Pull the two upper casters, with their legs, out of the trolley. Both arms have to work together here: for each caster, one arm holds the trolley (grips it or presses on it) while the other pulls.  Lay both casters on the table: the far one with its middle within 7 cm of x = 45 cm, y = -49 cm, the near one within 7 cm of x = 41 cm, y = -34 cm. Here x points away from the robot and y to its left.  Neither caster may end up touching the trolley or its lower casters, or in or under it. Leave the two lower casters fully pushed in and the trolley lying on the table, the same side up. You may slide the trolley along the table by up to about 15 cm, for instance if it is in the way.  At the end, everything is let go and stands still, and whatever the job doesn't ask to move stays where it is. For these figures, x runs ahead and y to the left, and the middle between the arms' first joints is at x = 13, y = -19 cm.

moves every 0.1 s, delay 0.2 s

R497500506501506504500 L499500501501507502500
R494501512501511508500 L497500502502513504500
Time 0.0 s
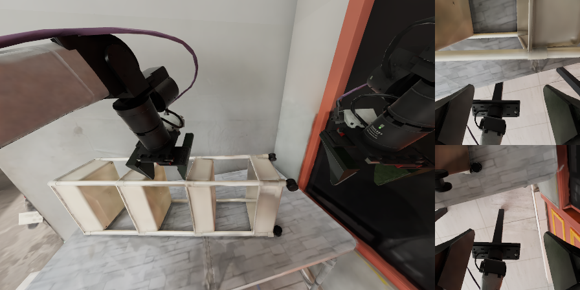C523 R580549308505589545600499492087 L468550318503589546600500492087

R489502526502521515500 L494501503504525508494
R484501538504529521500 L492500503505535511494
R479499549507536526494 L489498503507543513491
R475497553508540529494 L488494502509548513494
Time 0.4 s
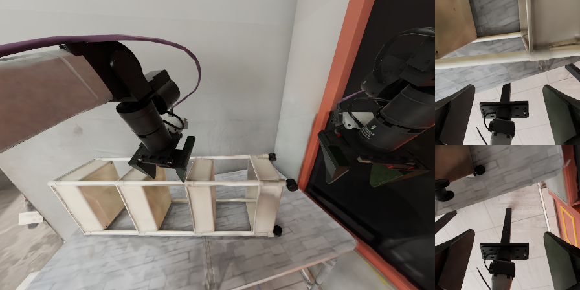C523 R580551311504590542598505480087 L467552319504589545598506480084

R474495555508542530493 L487493501510550514491
R474494557509543531500 L488494502510552514494
R475494558509543531495 L489495502510553514492
R475494558509543532500 L490496502510553514495
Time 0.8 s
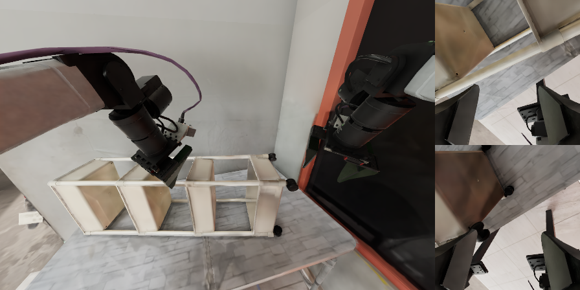C523 R574554325499590544580528447080 L462553320511589544580519443073

R476494559508543532495 L491495502510553514492
R476494559508542532500 L493495501510553514494
R478495554507538529500 L494495501509548512492
R480495548507535526500 L495496498507544511500
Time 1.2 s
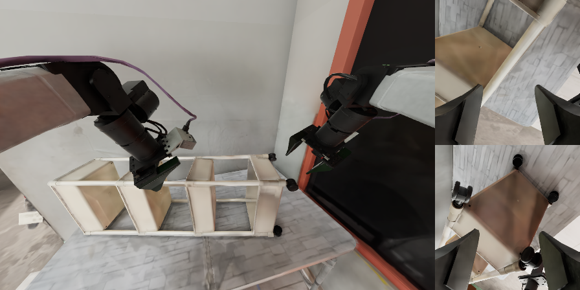C523 R568556340495587550542547423075 L457554322519589542543531415064

R484496537505526520500 L497496495505534507500
R489499527503519515500 L499497492502525505500
R494502518501512510500 L502498490501516502500
R497502512501508506500 L504498489499511500500
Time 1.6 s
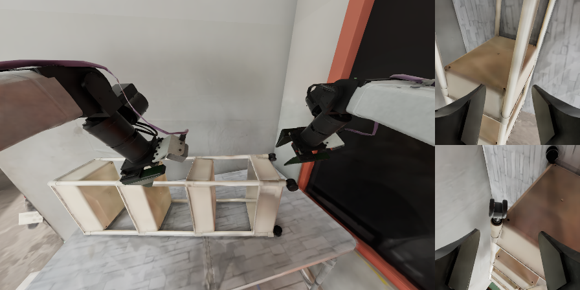C523 R562555352493583556507556418074 L454554324524589540507540408058

R498501508501504503500 L504499489499507499500
R497501506501503502500 L503499488498505498500
R497502504 L503499489498503498500
R497502504 L503499488498503498500
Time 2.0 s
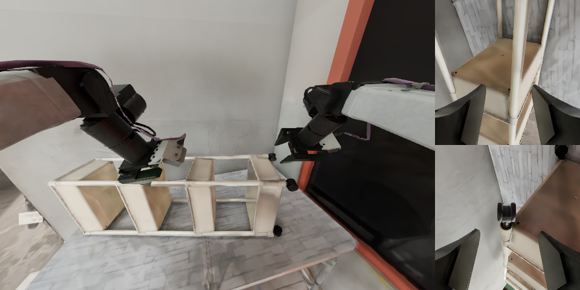C523 R562555355492582557497557418074 L454554325525589539497541409058

R498501503 L503498490499502498500
R499500502 L502498492
L501498495
L500500498
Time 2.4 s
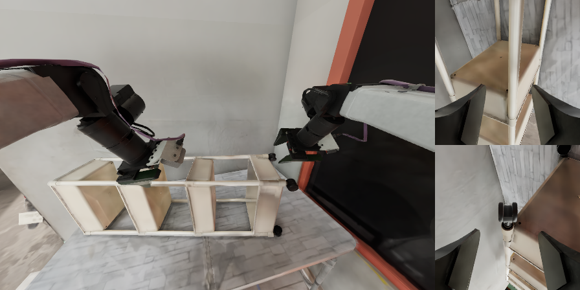C523 R561556355492582557496557418074 L454553323527589538496540409058

hold
hold
hold
hold
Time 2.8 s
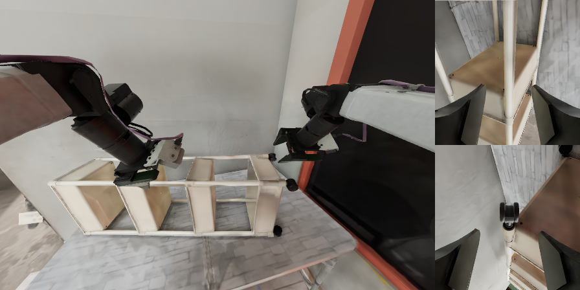C523 R561556356492581558495557418074 L454553322528589537495540408058

hold
R500503510503501500494 L503506510503499500500
R500506519507503499494 L507513518505499500500
R498514523506503499495 L510520522505499500500
R496518522504502499500 L511521524506499500500
R496515518502501500500 L511518518505499500500
R497515512500501500500 L509517512503499501500
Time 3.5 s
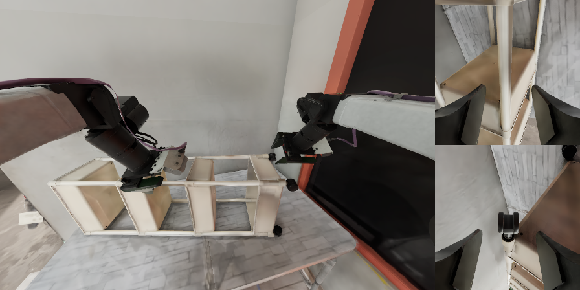C523 R559560359493580559495559419067 L456560323528589535495538407058

R499509507 L506506509503499501500
R500503504 L503499508504498501500
R501499503 L501494508505498501500
R502499502 L501494507504498501500
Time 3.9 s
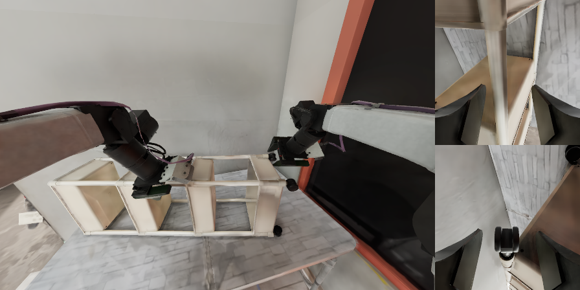C523 R558565362493581559494558419067 L458567325529590533494536407058

R502499501 L501495506504498501500
L501495505504498501500
L500496505503498501500
L499497503502498501500
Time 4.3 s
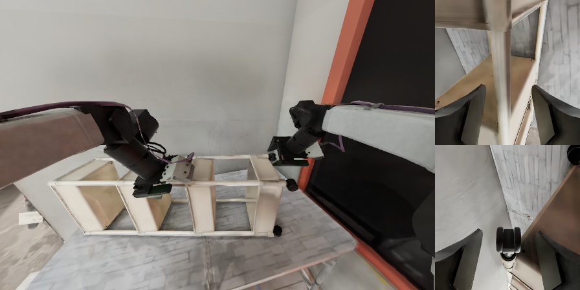C523 R558565363493580559494559419067 L458567326529589534494537407058

L498498502
hold
hold
hold
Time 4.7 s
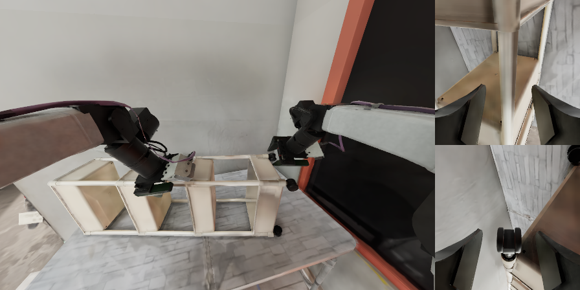C523 R558565363493580559494559419067 L458566326528589536495539408058

hold
hold
R500500500500500500460 L501499500500500500460
R500500500500500500460 L501499500501500500460
R500500500500500500460 L500499500500500500460
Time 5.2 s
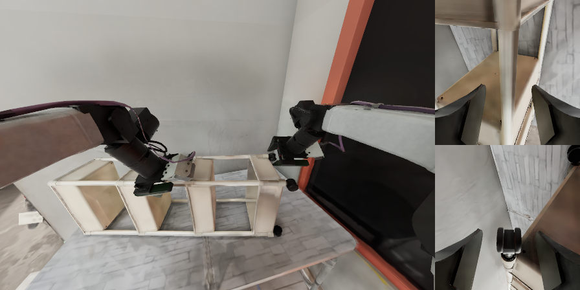C523 R558565363493580559494559419059 L458566326528589537496539408050

R500500500500500500472 L500499501500500500482
R500499500500500500475 L500499500500500500486
R500499500500500500476 L500499500500500500486
R500499500500500500476 L499499500500500500486
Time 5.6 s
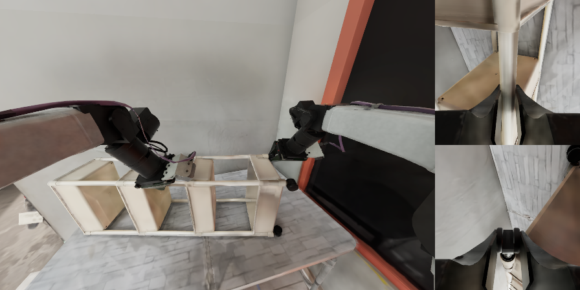C523 R558565363493580559494559419026 L458566326528589537495539408015

R506499500 L498499500
R511499499500499500490 L496499500
R519499499 L493500500
R527499498 L491499500
R536498498 L489500500
R544497497 L485500501
R547497499501503496490 L483500501
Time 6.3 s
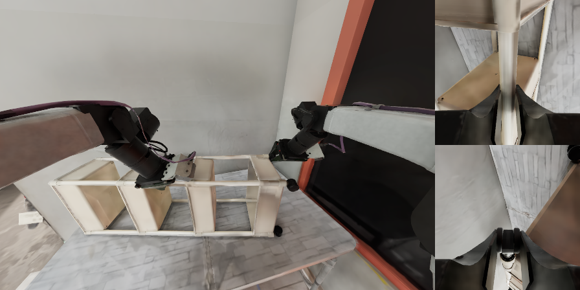C523 R559566362489580559495558419026 L459566326529589536495539408015

R548495501502505495490 L479500501500498503490
R543494503502507494490 L479500501500497504490
R517493503502501496490 L486500501500498503490
R499492503502497497490 L489500501500498503490
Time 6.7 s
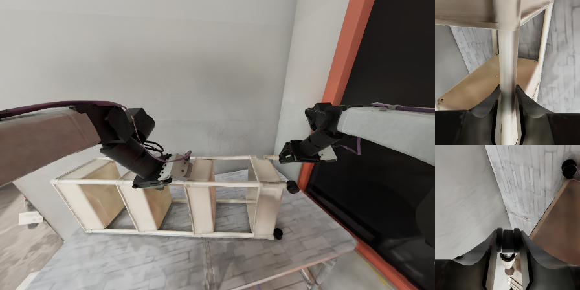C523 R571567361491581558491557418026 L457566326532588536494540408015

R496492502502496498490 L489500501500498503490
R496492502502496499490 L489500501500498503490
R496492502502497499490 L489499501500498503490
R496494501501497499490 L490499501500498502490
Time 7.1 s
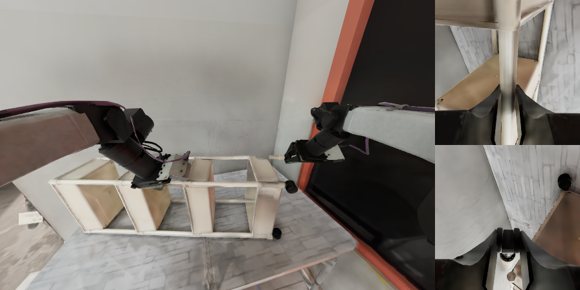C523 R574567362494581558491558419026 L457566326531588536494539408015

R497497499 L492499501
R498500499 L495499502
R499502498 L497499502
R499502498 L499499502
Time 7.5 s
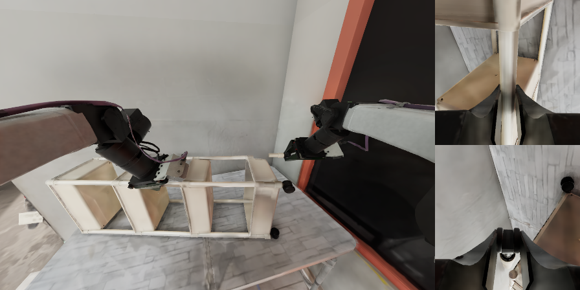C523 R574565363494580560494560420026 L455566326530588536494539408015

R499501499 L499499502
L500499502
L500500502
L501500502
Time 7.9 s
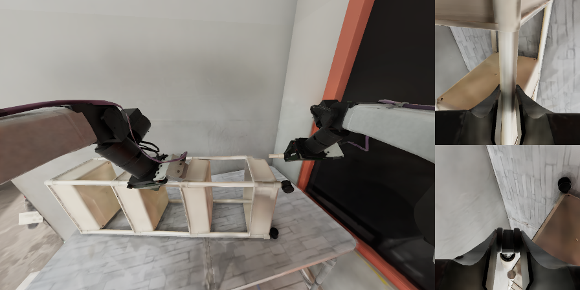C523 R574565362494581559494559419026 L454566326529589536494539408015

L501500502
L500500502
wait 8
R501500489500506500490
R501501479499511500490
R504507456491515499490
R508504440486518496490
R516513435481516494490
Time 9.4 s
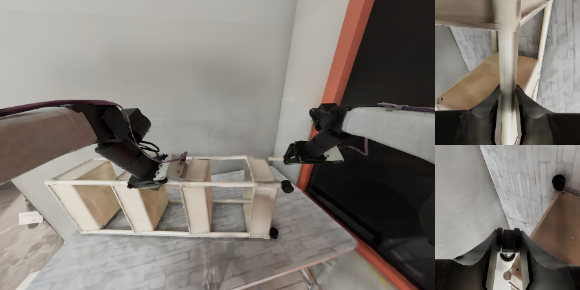C523 R573569359493583555490555417026 L454566326529589536494539408015

R521530432476513494490
R525552437473509495490
R529564441473507495490
R532565443474505494490
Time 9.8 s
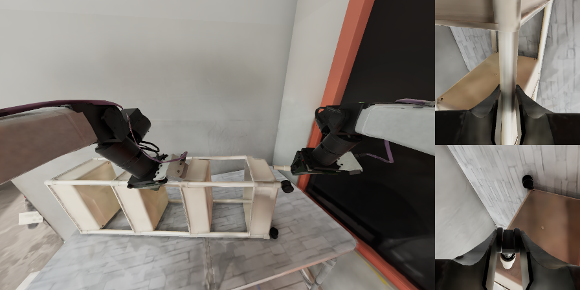C523 R574573344501591542482541411026 L454566326529589536494539408015

R531563446476502493490
R530563449477501493490
R530567452477500493490
R527568463481500494490
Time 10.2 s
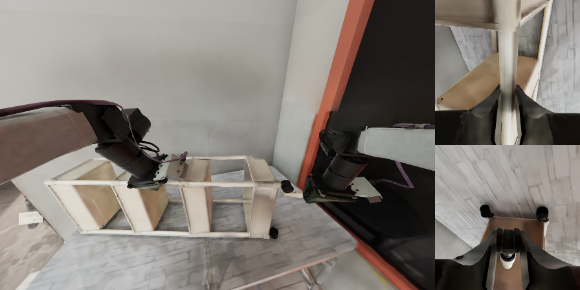C523 R581592329504598518478519404026 L454566326529589536494539408015

R523566472485500495490
R517557483491499495490
R513550491494499495490
R511537496496499496490
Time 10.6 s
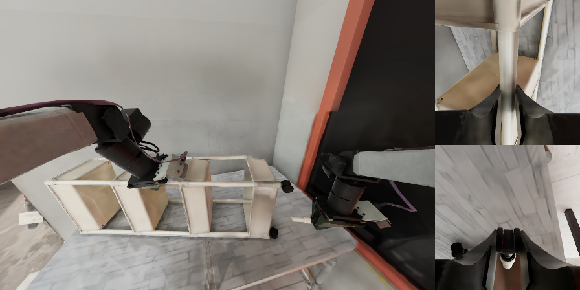C523 R587611320505600501477502403026 L454566326529589536494539408015

R510528497496500496490
R509517493496500497490
R507511490496500497490
R506507488496500497490
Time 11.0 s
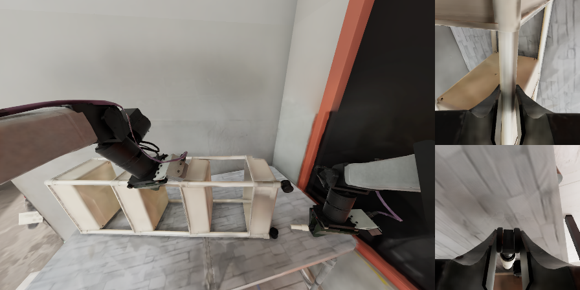C523 R588621322506600500478501403026 L454566326529589536494539408015

R506506486495500497490
R505506485495500497490
R505506485494500497490
R504506485495500498490
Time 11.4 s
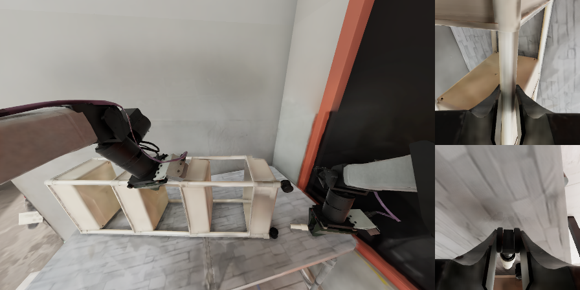C523 R589622322507600501478502403026 L454566326529589536495539408015

R503505488496500499490
R502503491497500500490
R500500496
R499499498
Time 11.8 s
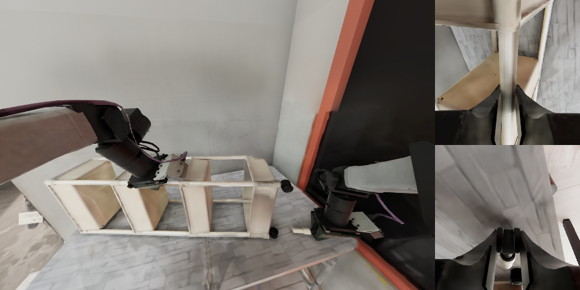C523 R590624320509600497478499403026 L454566327529589536495539408015

R498500498
R498500498
R498500498
R498499499
R498500499
R499500499
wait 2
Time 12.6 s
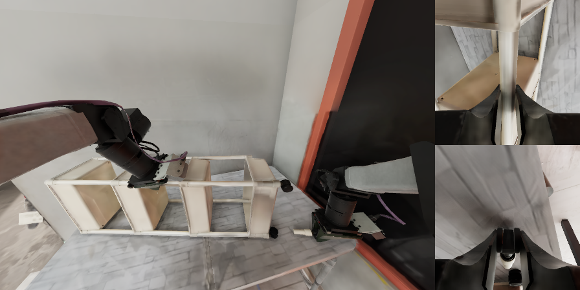C523 R590624319509600496478498403026 L454566327529589536495539408015

R499500500500500500532
R499499500500500500532
R499500500500500500528
R499500501
R499500501
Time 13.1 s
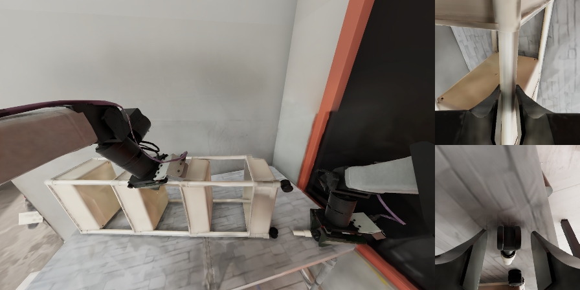C523 R590624319509600496478498403055 L454566327529589536495539408015

R500500501
hold
R499489498499500500500
R497479496498500501500
R493459497500499503507
R491439502504498504507
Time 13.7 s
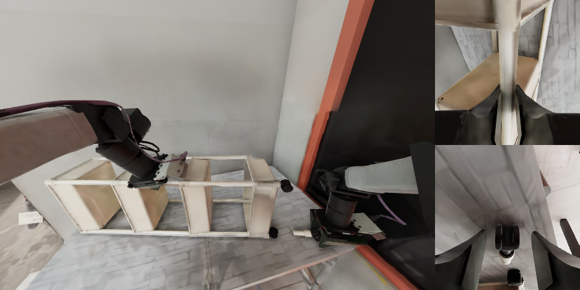C523 R590624317508600494478496403056 L454566327529589536495539408015

R481422506510496509506
R470415505513493514500
R460416501514491518500
R455419498513490520500
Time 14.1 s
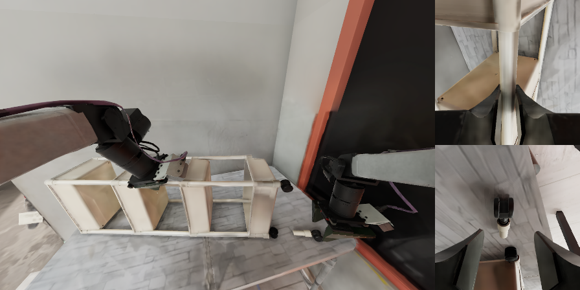C523 R588609318505600497479498402064 L454566327529589536495539408015

R453419498514490520505
R452418499515490520505
R452421500515490519500
R452425501515491518500
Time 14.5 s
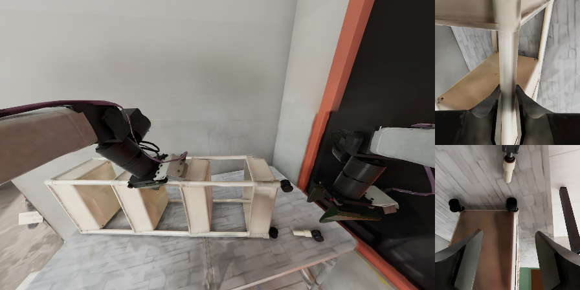C523 R578587319489599509486507401067 L454566327529589536495539408015

R451444503512493513500
R451460504509496509500
R455477505507498506500
R462485507507501505500
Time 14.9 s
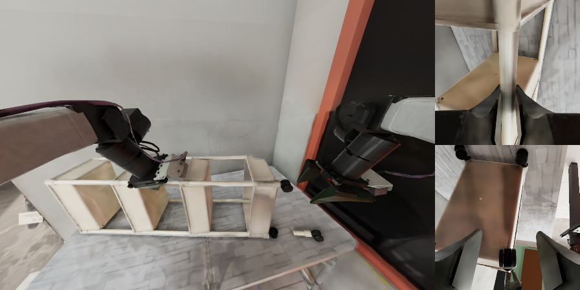C523 R566570320475595517493516402069 L454566327529589536495539408015

R471490507506502504500
R477494508506502503500
R485493509507502503500
R491491509507502502500
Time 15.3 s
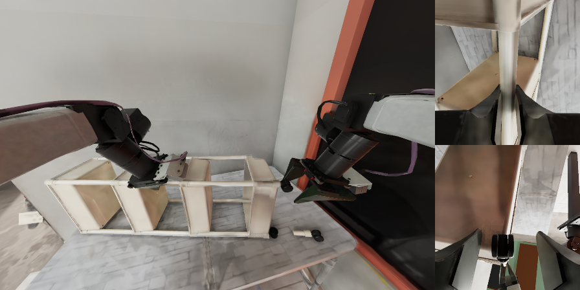C523 R554569319472595516496515401069 L454566327529589536495539408015

R495488509508502502500
R495487509508502502500
R495487508508501502500
R495487508508501502500
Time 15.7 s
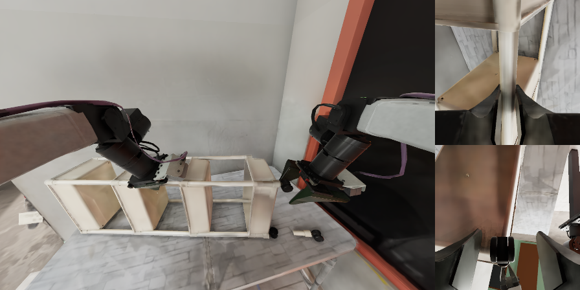C523 R553570319471595515495514401069 L454566327529589536495539408015

R496488506507501502500
R496492505505500502500
R498496503
R499499502
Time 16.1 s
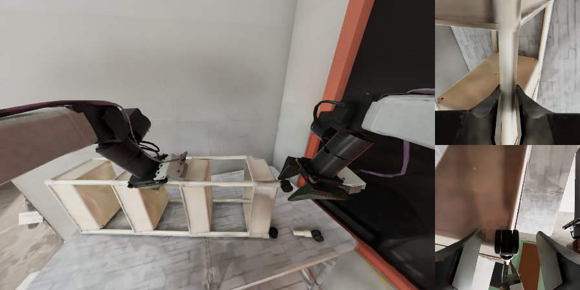C523 R552567320471594520494519402069 L454566327529589536495539408015

hold
hold
hold
R500501500499500499460
